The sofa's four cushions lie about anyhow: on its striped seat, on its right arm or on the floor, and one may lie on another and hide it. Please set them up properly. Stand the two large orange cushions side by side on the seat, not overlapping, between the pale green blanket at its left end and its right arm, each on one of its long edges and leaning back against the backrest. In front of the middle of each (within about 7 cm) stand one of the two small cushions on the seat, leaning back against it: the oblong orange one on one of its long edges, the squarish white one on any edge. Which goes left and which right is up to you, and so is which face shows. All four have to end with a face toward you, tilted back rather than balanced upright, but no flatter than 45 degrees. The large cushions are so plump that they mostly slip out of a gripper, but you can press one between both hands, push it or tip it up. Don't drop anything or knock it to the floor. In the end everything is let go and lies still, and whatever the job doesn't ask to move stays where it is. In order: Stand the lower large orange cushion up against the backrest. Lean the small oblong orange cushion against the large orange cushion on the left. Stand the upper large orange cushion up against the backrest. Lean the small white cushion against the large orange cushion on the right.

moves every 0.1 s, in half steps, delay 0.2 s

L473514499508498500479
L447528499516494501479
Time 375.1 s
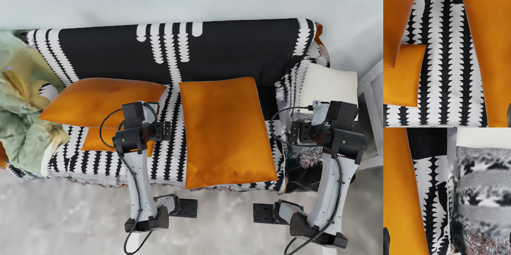C568 R578692318503588547599502490098 L442691327504588547599500490098

L427532501525494501489
L451504508529502500500
L457494519537508502479
L454500522539508502479
L440514517539506502489
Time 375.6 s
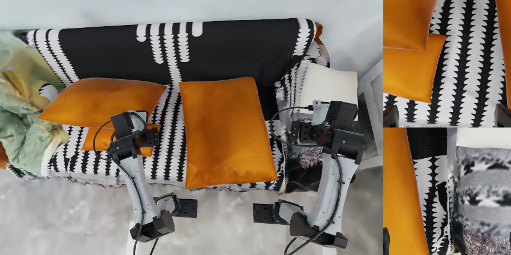C568 R578692318503588547599502490098 L430700325499587550600501500073

L455498520535508503500
L456494526538512504478
L452494526540510506478
L439506519542508505489
L455494520536508507500
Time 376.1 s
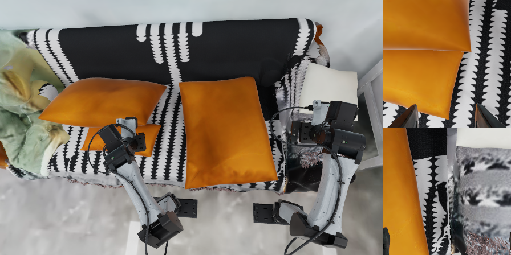C568 R578692318503588547599502490098 L417707325498580560600500505041

L454490524539510508478
L448490525541510510478
L435504522541508510489
L449498521535508509500
L448498525535510509486
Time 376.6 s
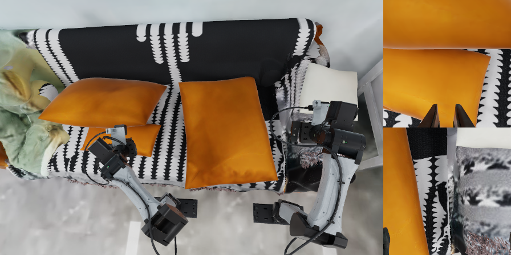C568 R578692318503588547599502490098 L405714324494570571600499510015

L442500525537508509486
L428510519539506508500
L447504519532508508500
L447498521535508511500
L441496523537508513500
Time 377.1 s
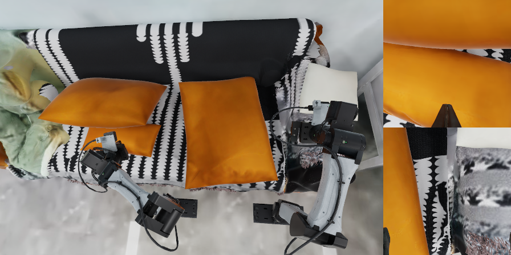C568 R578692318503588547599502490098 L391721324490559580599497515000

L432506516537504511500
L444502516532504508500
L454492516530506508500
L461484516530506508500
L462488512528506506500
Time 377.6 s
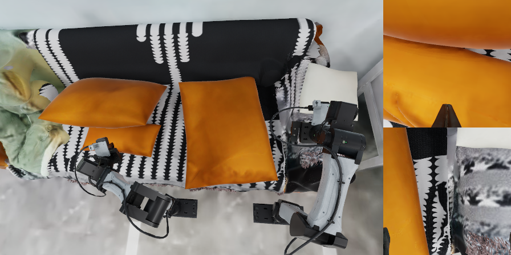C568 R578692318503588547599502490098 L379728325486548587598498517000

L470494511523506503500
L477492509521506504500
L484488510519506504500
L487490507517506503500
L489492506515506501500
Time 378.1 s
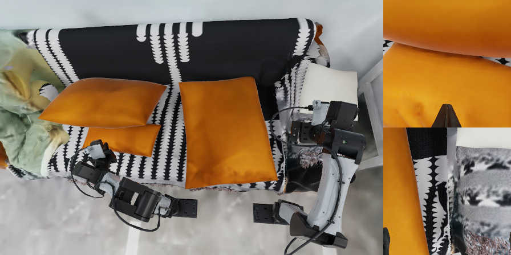C568 R578692318503588547599502490098 L372729326483538591598499518000

L489496504514506499500
L489498504512506499500
L493496504512506499500
L499492504510506500500
L503488505510506500500
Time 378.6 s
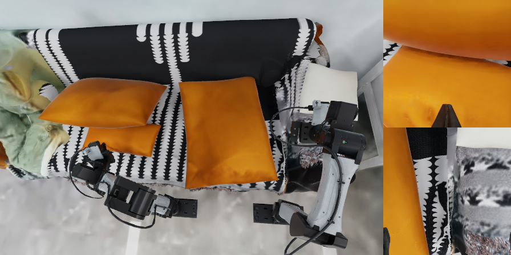C568 R578692318503588547599502490098 L368730326482534592598499519000

L505490505508506500500
L507494503508506498500
L509494502506508499500
L509494502505508497500
L509494502505508497500
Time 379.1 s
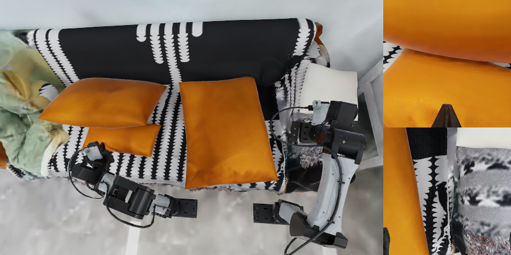C568 R578692318503588547599502490098 L367730326481532593598500520000

L507494503505508497500
L507494503505506497500
L507496503505506497500
L507496503505506497500
L507494503506506499500
L507496503506506499500
L507496503506506499500
L507496503505506497500
L507496503505506497500
L507496503505506497500
L507496503505506497500
L507496503505506497500
L507496503505506497500
L505496503504506499500
L502496502
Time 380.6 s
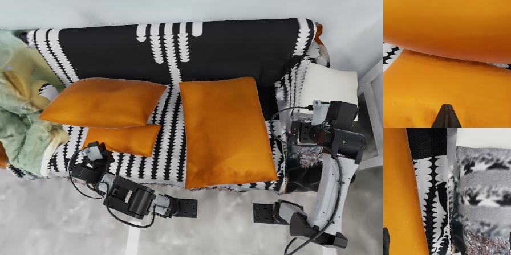C568 R578692318503588547599502490098 L368730326482531593598499519000

hold
hold
hold
hold
L496502528502500502500
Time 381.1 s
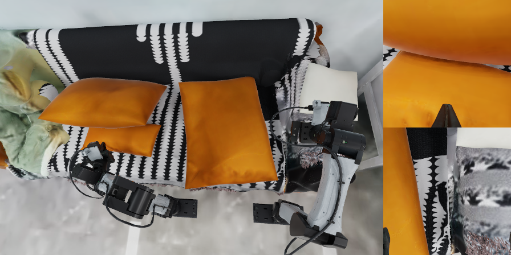C568 R578692318503588547599502490098 L368729327484530594598498517000

L491506555504500501500
L485508577507500503500
L482502592509498506500
L473482594510494510500
L466470591513490514500
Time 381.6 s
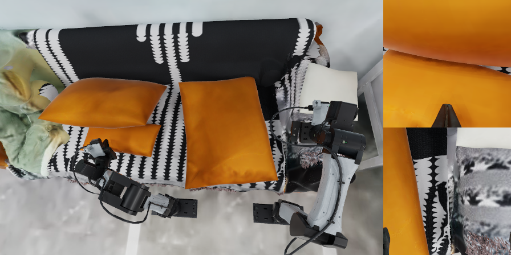C568 R578692318503588547599502490098 L369734333488530595599494514000

L472444590513490514500
L479426586515490511500
L488400586515490511500
L495382591517490511500
L503372602519492510500
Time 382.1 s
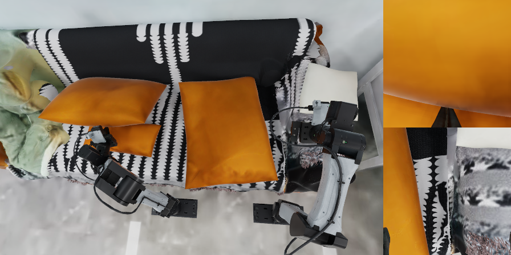C568 R578692318503588547599502490098 L368731348488525596599495514000

L502368606518490508500
L499370611518486508500
L507380621518488506500
L511406622513488503500
L509430619510490498500
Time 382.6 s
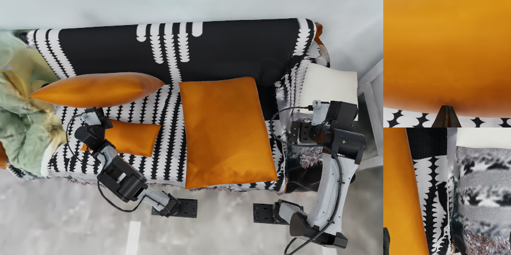C568 R578692318503588547599502490098 L369711366488513598599499513000

L509452609507490494500
L509466602505490493500
L511480590503492493500
L511486590501492494500
L513492593501492494500
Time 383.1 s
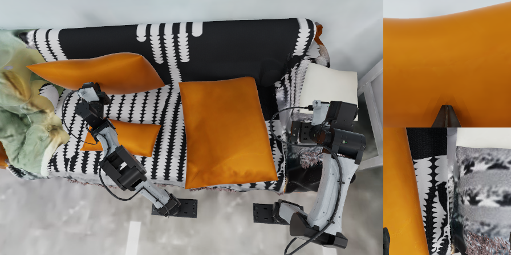C568 R578692318503588547599502490098 L370695387486502599599502514000

L518500596500494492500
L521506600500494492500
L519512600498494490500
L519518588496494491500
L517520582498492490500
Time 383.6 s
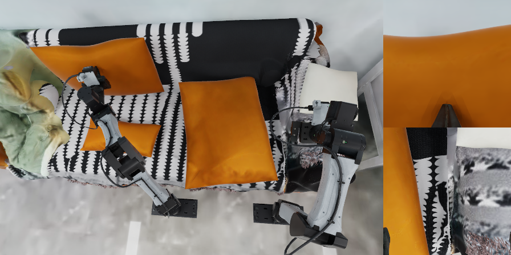C568 R578692318503588547599502490098 L371687403486494599599503515000

L511518573498490492500
L504510567503488493500
L504514550498490492500
L515522552496492493500
L519530551494494491500
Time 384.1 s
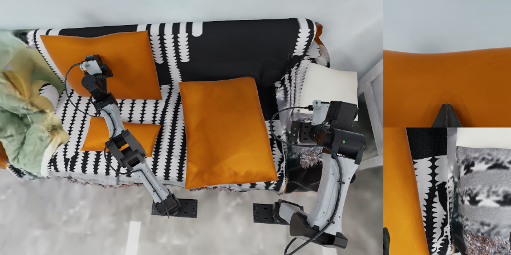C568 R578692318503588547599502490098 L372685416485488598599502516000

L519532553496494491500
L523536550494496491500
L526538548492496491500
L519538541492494491500
L508538537492492491500
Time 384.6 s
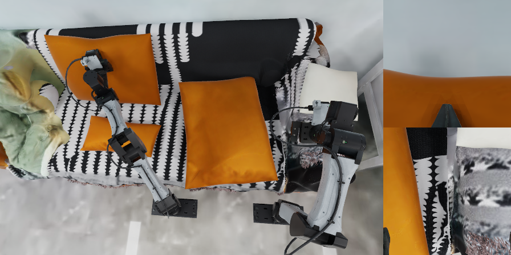C568 R578692318503588547599502490098 L373683421484484597599503516000

L506540538492492489500
L507542533490494490500
L508546527487494488500
L507548523487494488500
L509546523488494490500
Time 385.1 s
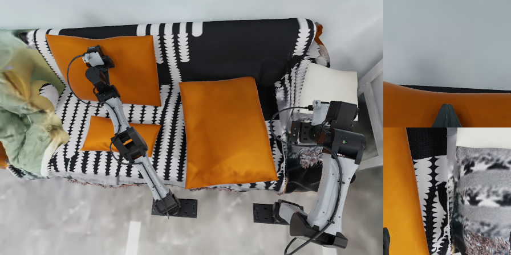C568 R578692318503588547599502490098 L373682425484481597599503516000

L509546523488494490500
L506546521488494490500
L508546521488494490500
L509546523488494490500
L508546521488494490500
L508546521488494490500
L508546521488494490500
L508546521488494490500
L508546521488494490500
L508546521488496490500
L506544519488498492500
L508544517489500494500
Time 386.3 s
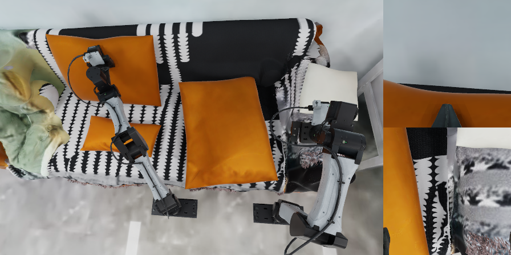C568 R578692318503588547599502490098 L373682425482482597598502519000

L507544515489500494500
L507544515489502494500
L507544515489502494500
L507544515489502494500
L515548485489502496500
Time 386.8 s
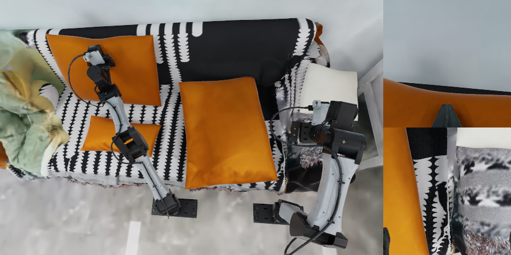C568 R578692318503588547599502490098 L373682426480482596598501520000

L522552457487502497500
L525550444487502497500
L528546437482502502514
L530540428481500508508
L529532426480500512505
L535518421480500521508
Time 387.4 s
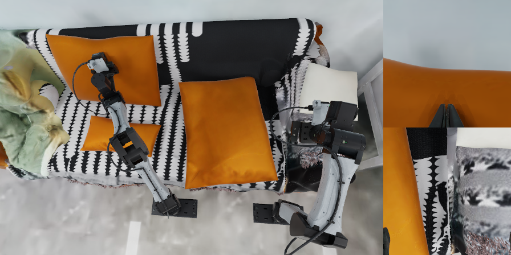C568 R578692318503588547599502490098 L377688417479487597598500522007

L538498416483498528512
L539484414486498532507
L543466413489498535513
L545436411493496542512
L545416411497496544506
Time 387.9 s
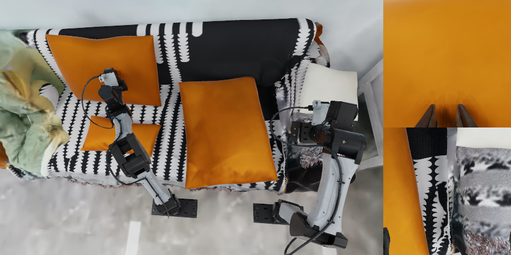C568 R578692318503588547599502490098 L384705404478507597597508521021

L540412410499496545512
L538426408495494546512
L531444414495492542507
L531454416491492543512
L533460413491492545512
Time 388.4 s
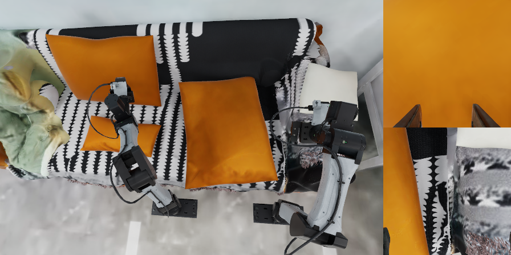C568 R578692318503588547599502490098 L394706389477517596595527518041

L526458421492492540507
L526460419491492543512
L526462419491490543512
L523466426492492540506
L523472426490492541513
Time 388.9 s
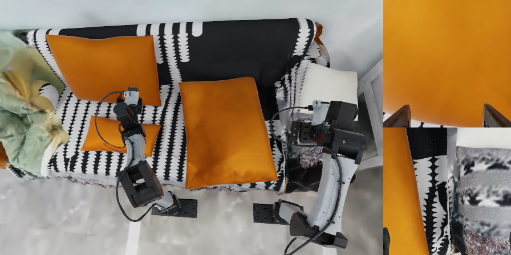C568 R578692318503588547599502490098 L402710376471528592588545514061

L521478426489490543513
L517478433492490539507
L517482433490490539512
L514488432488490541512
L510484439491490537506
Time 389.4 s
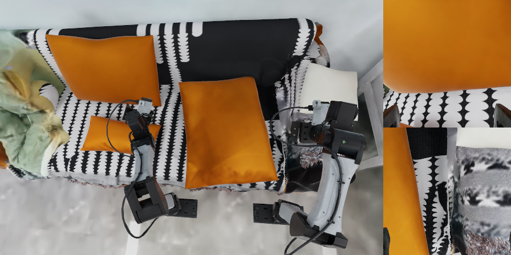C568 R578692318503588547599502490098 L410716364464536586578562506080

L512490438489490537508
L510494439490488539508
L507490447493490534500
L507498447491488537500
L505502446490488539500
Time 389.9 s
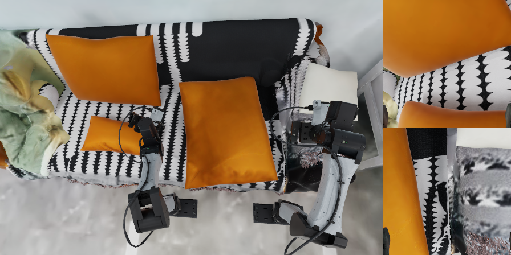C568 R578692318503588547599502490098 L416723355457542580567574497096

L504494452495490534500
L503496454495488536500
L503498456496486538500
L502492463498488531500
L499496467498486531500
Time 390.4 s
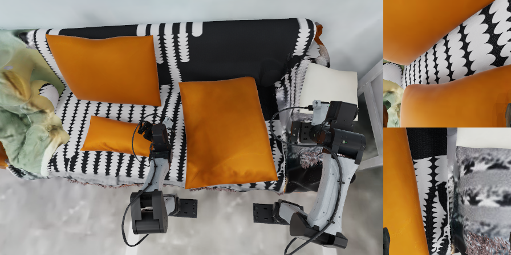C568 R578692318503588547599502490098 L422734345447547571551584483096

L496498472500484531500
L502510471498486529500
L495496478503488522500
L491484486508488519500
L490482490510490516500
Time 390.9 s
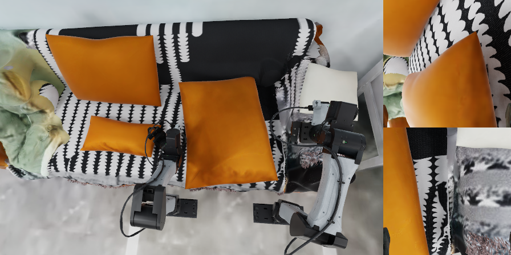C568 R578692318503588547599502490098 L426742339439546564538588472096

L496490489508492517500
L496490489507492515500
L494486491511492512500
L492482493512492510500
L494484493510492510500
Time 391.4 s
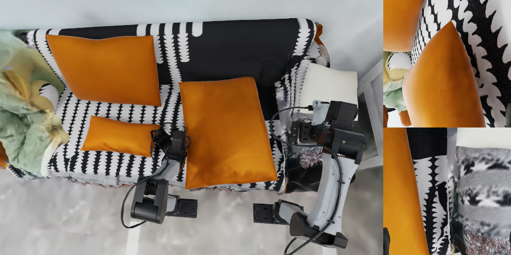C568 R578692318503588547599502490098 L428747336433544559529590466096

L494484493510492510500
L495484495512492508500
L491480496513492505500
L493480497513494501500
L494480499513496501500
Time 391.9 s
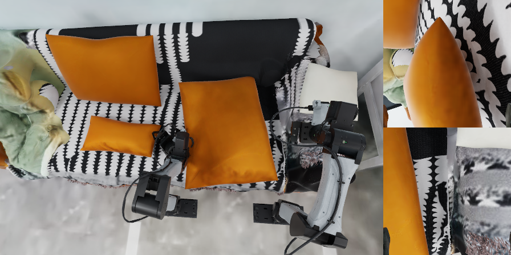C568 R578692318503588547599502490098 L428748335429542557524590464096

L494480499514496499500
L494480499514496499500
L494480499512496499500
L494480499514496499500
L494480499514496499500
L494480499514496499500
L494480499512496499500
L494480499512496499500
L494480499512496499500
L494480499512496499500
L494482499512496499500
L496482499512496499500
L496482499512496499500
L494482501512496499500
L494482501512496499500
L494482501512496499500
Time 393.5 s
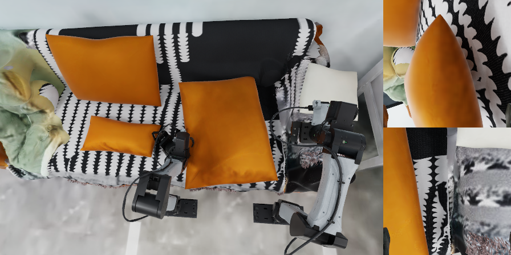C568 R578692318503588547599502490098 L428748335429541557524591465096

L494482501512496499500
L496482501512496499500
L496482501512496499500
L496482501512498499500
L496484501510498500500
L496484501510498498500
L496484503510498498500
L496484503510498500500
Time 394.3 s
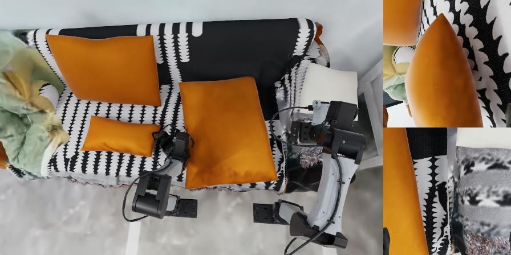C568 R578692318503588547599502490098 L428748334428540557524591466096

L477494519510498498500
L458506535510500498500
L462506535508500498500
L463506538507504496500
L471500545509508496500
L476498542509508496500
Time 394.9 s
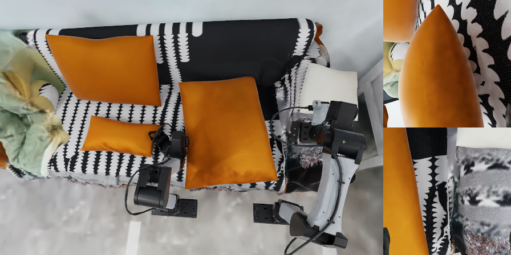C568 R578692318503588547599502490098 L423750337426539555525591468096

L474496542510506498500
L481488545512508498500
L479488545510506498500
L485490538507506496500
L487492533505508497500
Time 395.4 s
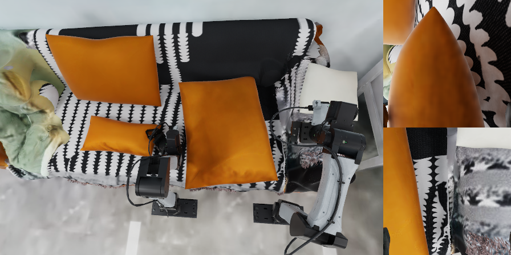C568 R578692318503588547599502490098 L418753340427539556525592469096

L488494531505508497500
L484496532504506497500
L484498532504506497500
L484500530502506498500
L487502525502508498500
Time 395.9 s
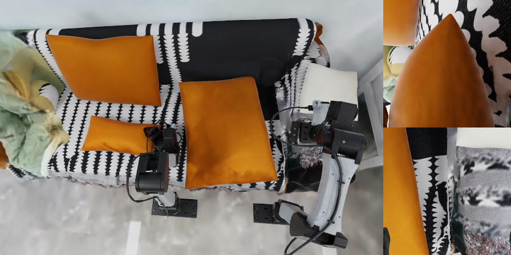C568 R578692318503588547599502490098 L415753344427538557526592471096

L492502520500508498500
L495502515498508498500
L497502515498506498500
L495502513498506498500
L495502513498506498500
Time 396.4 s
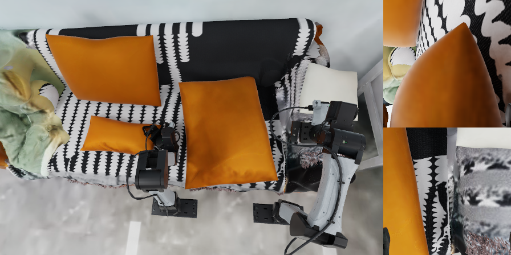C568 R578692318503588547599502490098 L414753345427537557525593472096

L497502513498506498500
L495502513500506498500
L497502513500506498500
L497502513500506498500
L496502511497506496500
L496502511497506496500
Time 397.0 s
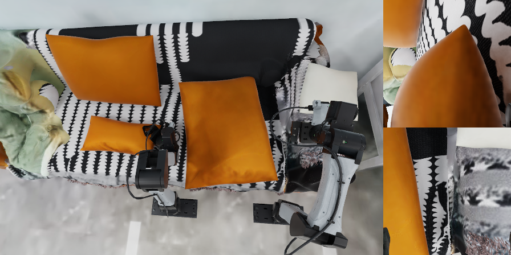C568 R578692318503588547599502490098 L414753346427537558525593472096

L496502511497506496460
L496502511497506496460
L494502511498504498460
L494500509498504498460
L494500509498504498460
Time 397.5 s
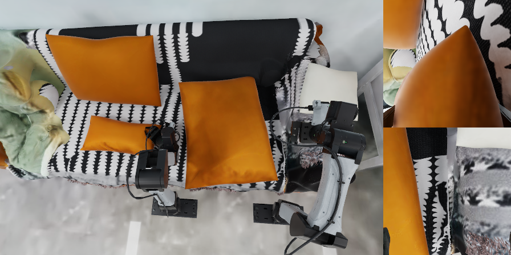C568 R578692318503588547599502490098 L414753346428538558525592471074

L494500509500502498460
L492468510
L488436511
L482412514509502496490
L480396521520500496490
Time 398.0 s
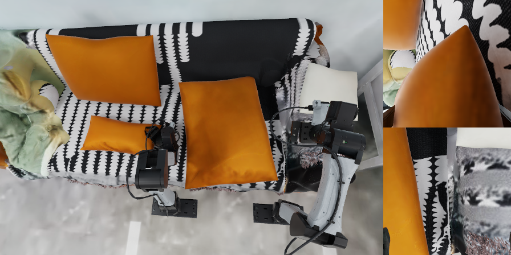C568 R578692318503588547599502490098 L414753346428539558525592470074

L474392530534496495490
L471392537542492495490
L468392542554490493490
L465388548562490493490
L464380553572490491490
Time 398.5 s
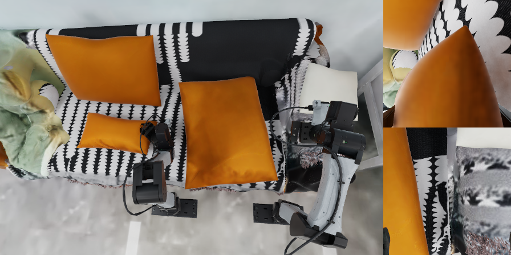C568 R578692318503588547599502490098 L411745348430540560530592474074

L463370559578488492490
L464368561582488493490
L463372559580490493490
L463374555580490493490
L462370553582490493490
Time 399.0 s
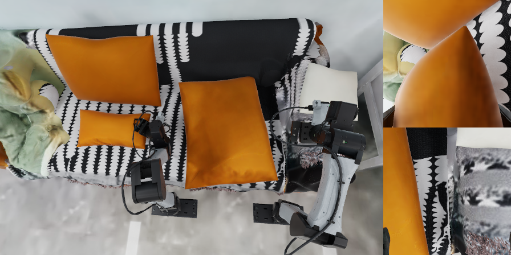C568 R578692318503588547599502490098 L406736354429529564538593500074

L462366553584490492490
L463366549584490492490
L462366545585490494490
L462366543585490494490
L461366539583488495490
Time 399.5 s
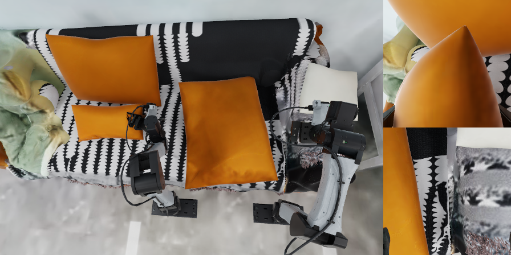C568 R578692318503588547599502490098 L401727362426515565544585531074

L462364533583488495490
L461364529585486494490
L460366523585486494490
L468386511567488498490
L477402497551492501490
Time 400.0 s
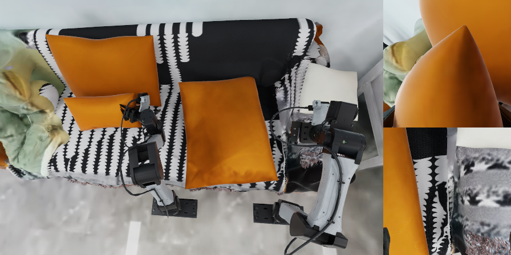C568 R578692318503588547599502490098 L396717371422499563547567558074

L483416489540494504490
L486422491534494505490
L486422491532494506490
L488424492532496506490
L489424494532496506490
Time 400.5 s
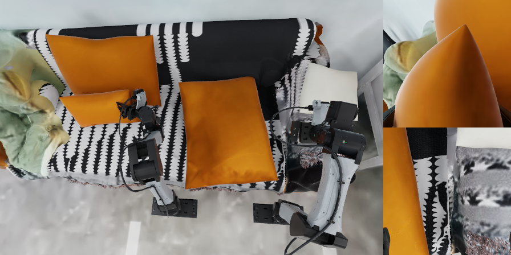C568 R578692318503588547599502490098 L394714373420494560546557567074

L489424494530496508490
L489424494530496508490
L489424494530496508490
L489424494530498508490
L489424494530498506490
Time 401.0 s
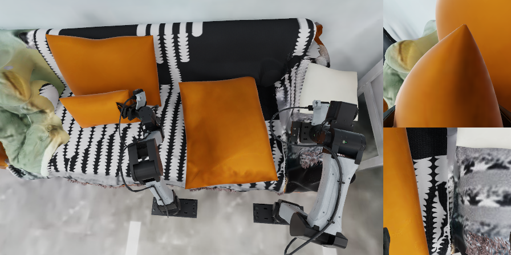C568 R578692318503588547599502490098 L394714372420494559546557568074

L489426494528498506490
L489426494528496506490
L489426494528496508490
L491426494528498508490
L491426496528498508490
L491426496528498506490
L489426494528498506490
L489426494528498506490
L491426496528498508490
L491426494528496508490
L489426494528496508490
L491426496528498506490
L491426496528498506490
L488436519528498508490
L486446540528498508490
L485456556530498508490
L487464556528500508490
L490466541530500508490
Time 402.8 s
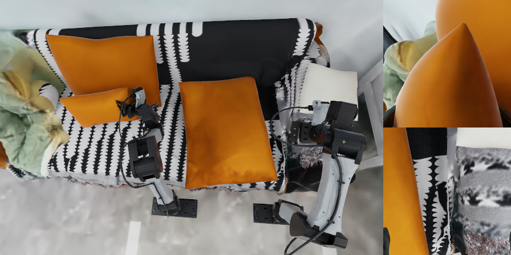C568 R578692318503588547599502490098 L392715376419493559546555570073

L494472530530502506490
L497488517528502504490
L500502508525504503490
L504514501520502500490
L508524498518502496490
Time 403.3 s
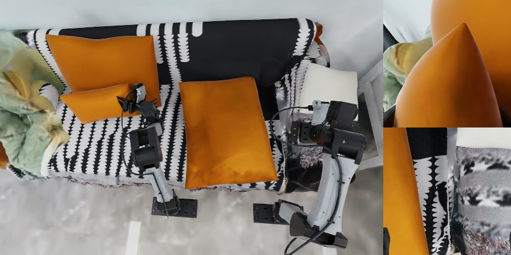C568 R578692318503588547599502490098 L390718383418488556542555572073

L515534495513500493490
L521546492508498490490
L524558489503496487490
L528566486501496485490
L528570486501496485490
